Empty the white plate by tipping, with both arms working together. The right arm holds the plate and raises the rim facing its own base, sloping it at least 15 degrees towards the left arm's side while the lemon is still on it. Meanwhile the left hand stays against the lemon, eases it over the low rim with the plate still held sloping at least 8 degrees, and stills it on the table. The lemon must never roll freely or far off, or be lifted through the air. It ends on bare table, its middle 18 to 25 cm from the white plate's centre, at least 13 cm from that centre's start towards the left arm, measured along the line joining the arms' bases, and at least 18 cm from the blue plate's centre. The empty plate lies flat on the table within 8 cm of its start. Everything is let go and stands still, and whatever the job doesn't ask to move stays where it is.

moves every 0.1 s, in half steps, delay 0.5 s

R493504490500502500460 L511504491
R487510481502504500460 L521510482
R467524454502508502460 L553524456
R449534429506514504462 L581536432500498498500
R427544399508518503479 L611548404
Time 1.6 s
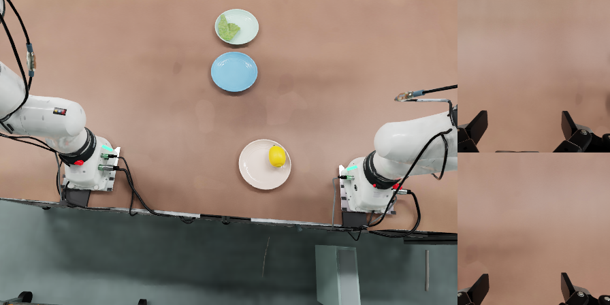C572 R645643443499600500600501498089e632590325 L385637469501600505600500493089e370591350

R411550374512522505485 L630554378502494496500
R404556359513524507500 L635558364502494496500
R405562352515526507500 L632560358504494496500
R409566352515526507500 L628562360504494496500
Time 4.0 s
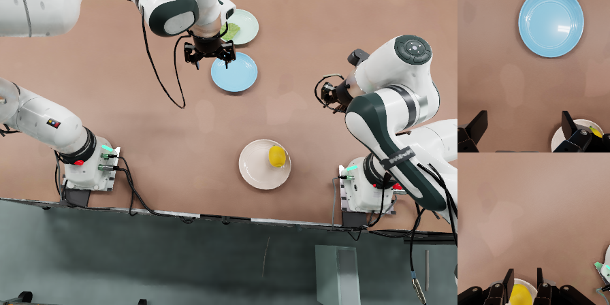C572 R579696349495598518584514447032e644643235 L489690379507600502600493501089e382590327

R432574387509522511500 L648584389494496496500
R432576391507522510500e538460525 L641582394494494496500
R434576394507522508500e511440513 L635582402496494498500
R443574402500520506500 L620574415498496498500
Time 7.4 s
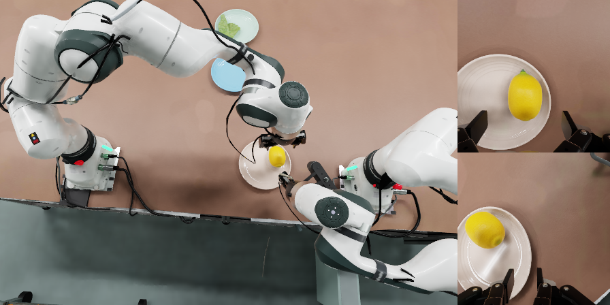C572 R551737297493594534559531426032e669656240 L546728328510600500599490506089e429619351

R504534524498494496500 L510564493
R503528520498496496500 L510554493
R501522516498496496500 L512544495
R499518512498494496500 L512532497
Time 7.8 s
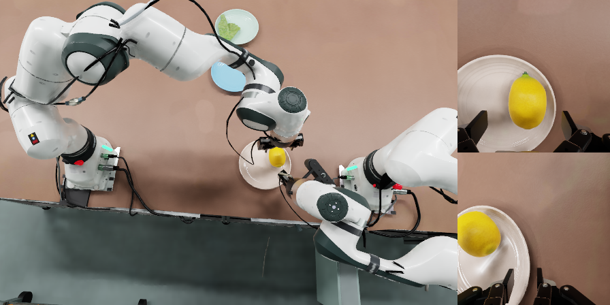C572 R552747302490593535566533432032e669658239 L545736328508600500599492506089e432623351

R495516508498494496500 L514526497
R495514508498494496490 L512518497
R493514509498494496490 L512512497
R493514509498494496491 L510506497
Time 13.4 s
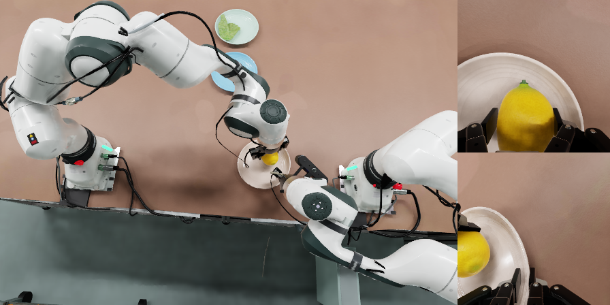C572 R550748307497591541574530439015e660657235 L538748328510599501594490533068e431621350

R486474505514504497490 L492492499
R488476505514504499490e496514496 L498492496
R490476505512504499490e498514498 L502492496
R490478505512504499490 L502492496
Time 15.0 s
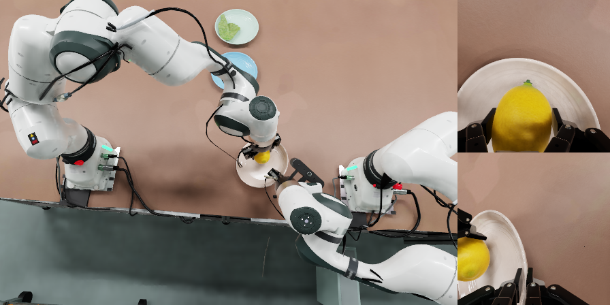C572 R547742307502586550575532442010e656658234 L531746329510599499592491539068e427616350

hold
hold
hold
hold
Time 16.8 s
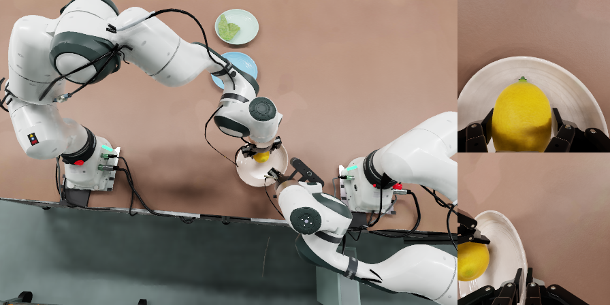C572 R547741308502586551575532443009e657658234 L531747328511599499598490519068e427616350

R500504494508500497491 L448508508504516506500
R500502494 L451500510504516506500
R500502494 L451494510506516506500
R500502496 L449488510506512506500
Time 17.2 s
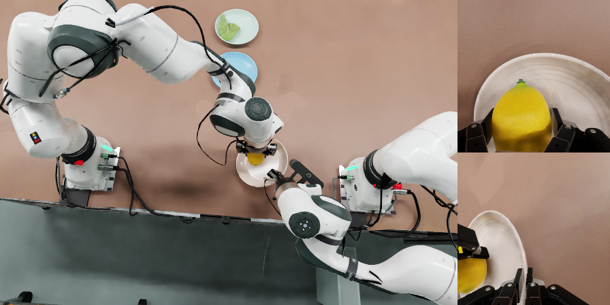C572 R547742308503583555577533445009e657659234 L525749328508600498599492485068e425615352

R500502496 L447486510505508508500
R500502496 L445488510505500508500
R500502496e494488500 L445494510504494506500
R502502496e498486502 L443502510502486506500
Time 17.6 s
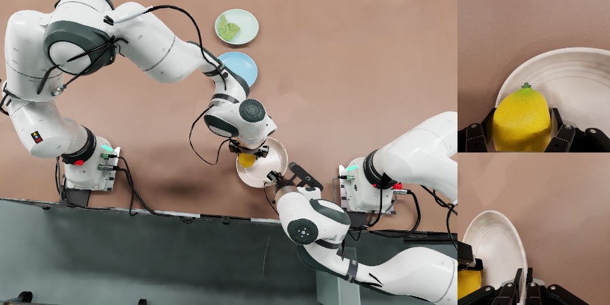C572 R547742308503582557577534447009e657659234 L519751328504600498598495480068e424614353

R506500496 L442510506502478504500
R514500497 L444508504500476500500
R520500497 L448504502500478498500
R530500496 L450498504500482498500
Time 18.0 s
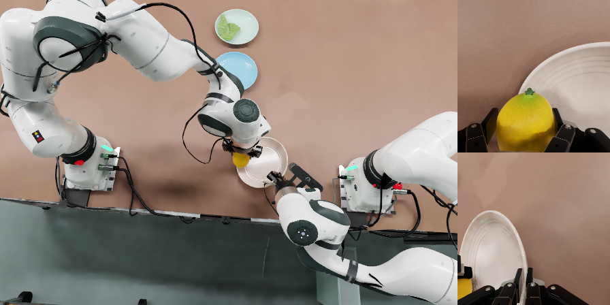C572 R547742307504581558577535447009e657659234 L512751329502600499597498477068e421612353

R540500495 L452492505502488498500
R550504494 L450490506502492500500
R558506494494500500491 L452490505502494498500
R564514495488502505491 L458490503
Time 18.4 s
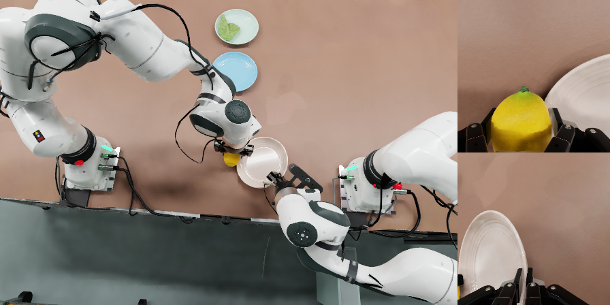C572 R547742307504581559577535447009e657659234 L504753330499600500599501486068e418609352

R566524493480504507491 L464490501
R560536492473506512491 L472488500
R554544492467506514491 L478488498
R548548493465506515491 L486488497
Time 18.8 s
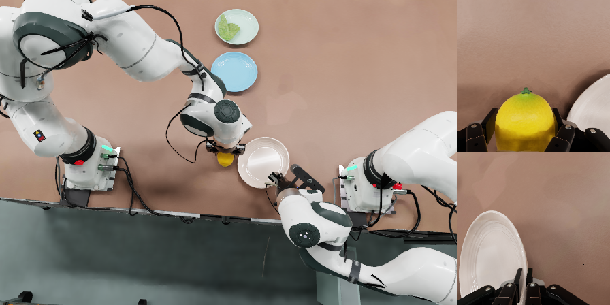C572 R549742307503580559577536447009e659659235 L497754330499600500600501491068e415606351

R543548491465506513491 L492488495
R539546489467504508490 L498488494
R537544489468500506490 L501488492
R533542488472498506490 L503488492
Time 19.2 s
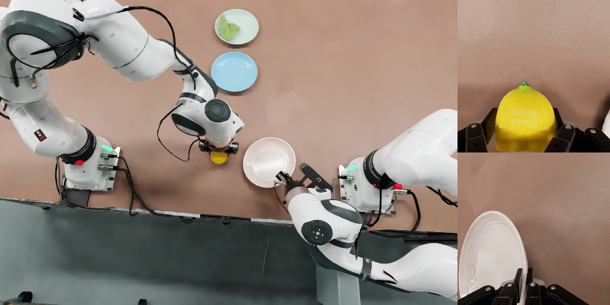C572 R554744307500582557574538445010e666658238 L491754331499600500600501491068e412604350

R529538488474498506490 L503490492
R527532488476496504490 L503490492
R523528486478496504490 L504490494
R521522486482496501490e505472512 L502492496
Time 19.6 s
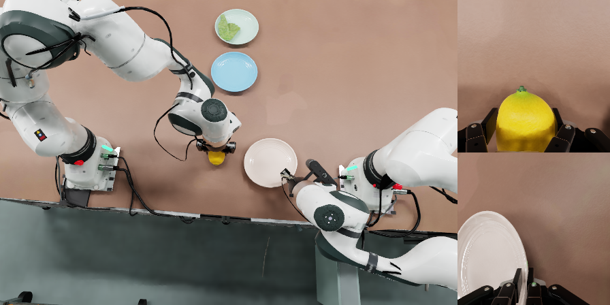C572 R557748308495588547569538438012e670655240 L489754332499600501600501492068e411603350

R519518487484496501490 L502496500
R519514485484496501490
R517512485486496499490
R517512485486496499490
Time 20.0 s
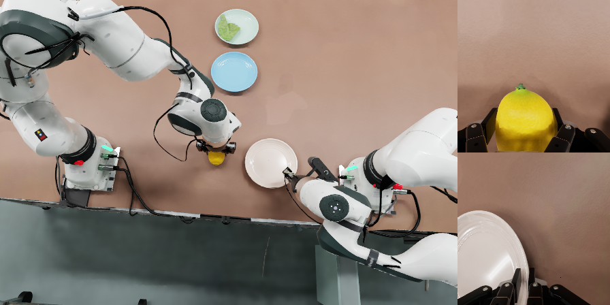C572 R558753308492591541567536435014e670653240 L489753331499600500600501492068e411603350

R517510485486496499490
R517510485486496499490
R517510485486496499490
R517510485486496499490
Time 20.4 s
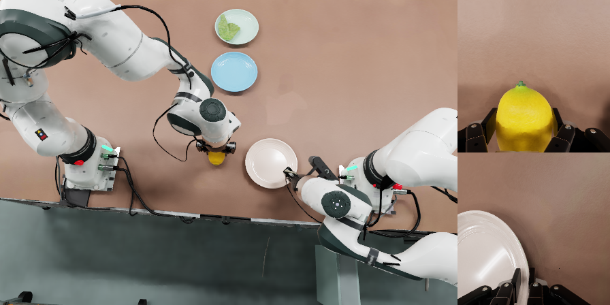C572 R559754308491591539567535435015e670653240 L489752331500600500600500493068e410602350

R517510485488496499490
R508502493494498500490 L500500500500500500521
R500496500500500500490 L500500500500500500521
R500494500 L500500500500500500521
R500492500 L500498500500500500509
R500490500500500500514 L500496500
R500488498498500500507 L500494500
R500484496498502500507 L500482500
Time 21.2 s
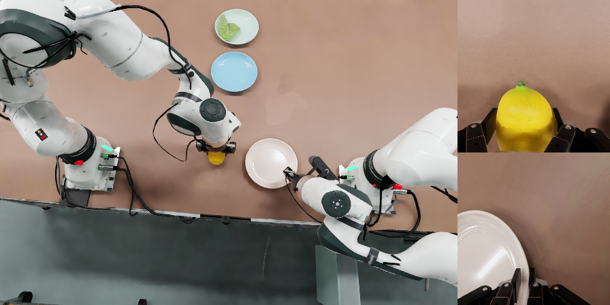C572 R559754308491592539567535435015e670653240 L489752331500600500600500493074e410602350

R500478494 L500472500
R499464490 L500448500
R499454484 L496428502
R502438476498500504515 L490410505
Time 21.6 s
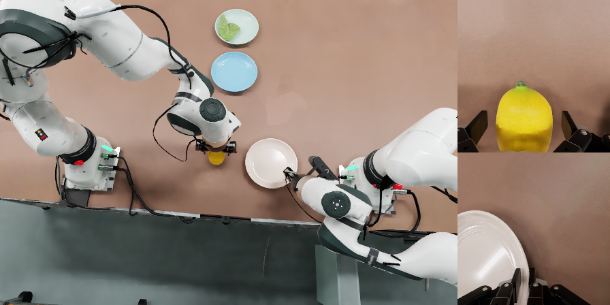C572 R559754308491591540568535435017e670653240 L489752331500600500600500493088e409602350

R508426469498500504515 L488398507504504504500
R512414465496500506514 L485392509504504504500
R516404465496500506500 L485390509504504502500
R514406473498500506500 L486400507504504502500
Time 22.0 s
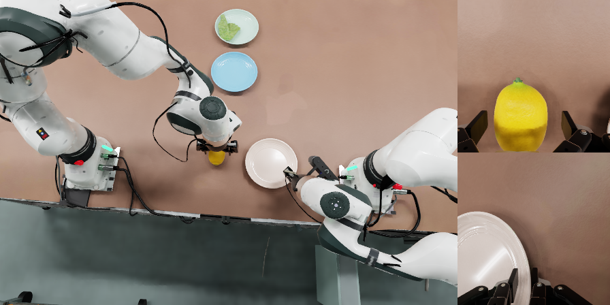C572 R559752308493591540568534435022e670652241 L491749330501600499600499494089e408601349

R512410477498500506500 L488412507504504502500
R505428490501500508500 L490434505
R502442498501500508500e544544523 L494450500
R498460506503500508500e533544514 L496468498
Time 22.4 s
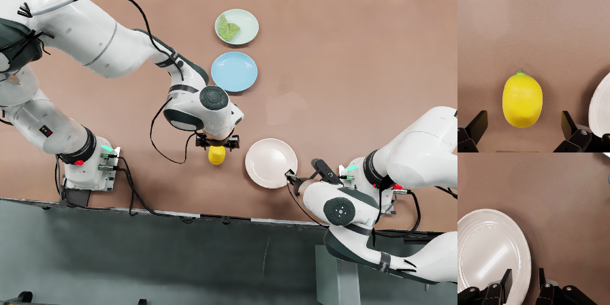C572 R559743302493592540568533435037e675649245 L491736330500600498600500494089e399595342

R497468512505500508500 L498480496
R495474512505500508500 L500488494496504500500
R495476508503500508500 L500490494496504500500
R494478506503500508500 L500490494496504500500
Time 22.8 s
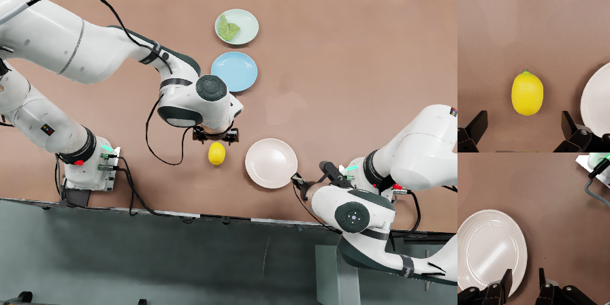C572 R561733297494592538568531434037e682647251 L490724331500600501600500494089e391591332

R496480506501500508500 L500490496
R498482506500500506500 L500490498
R500486506 L502492500
R500492506 L502494500
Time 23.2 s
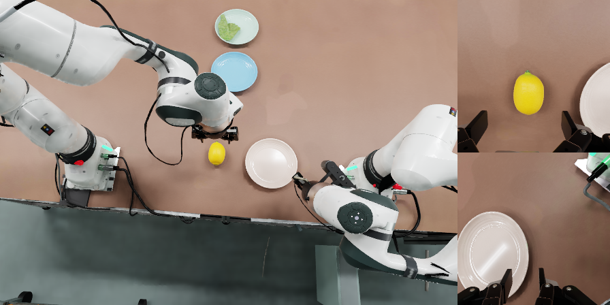C572 R562731297494592539568532434037e683649251 L489722331500600501600500494089e389591330

R502498504 L502496500
hold
hold
hold
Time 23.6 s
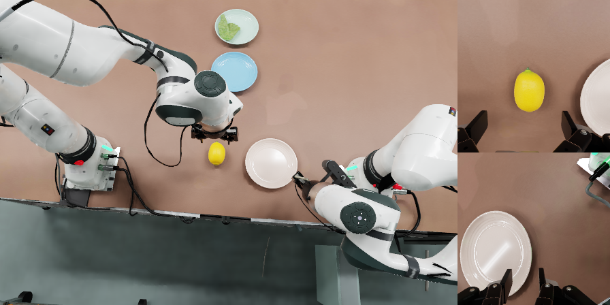C572 R561729297491592539567534434037e685651252 L489721331500600500600500493089e388591329

hold
hold
hold
hold
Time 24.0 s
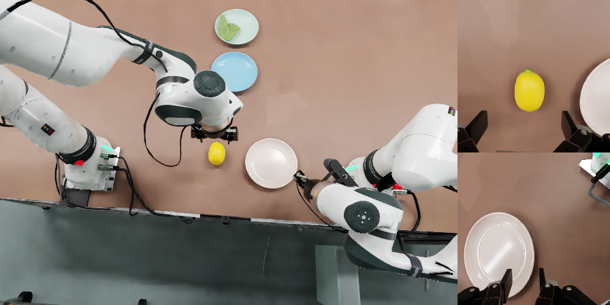C572 R561728298491591539567535434037e686652252 L489721331500600501600500493089e388591328

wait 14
R496500498
R496498498
R496498498
R496498498
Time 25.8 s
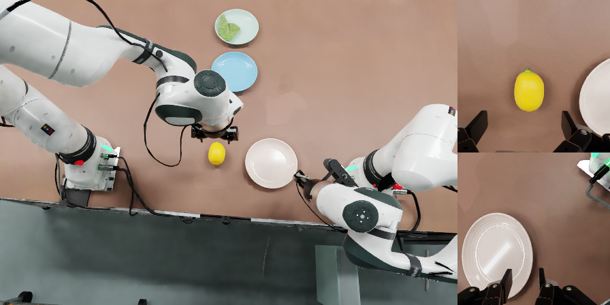C572 R562729298492592539567534434037e685652252 L489721331500600501600500493089e388591328

done
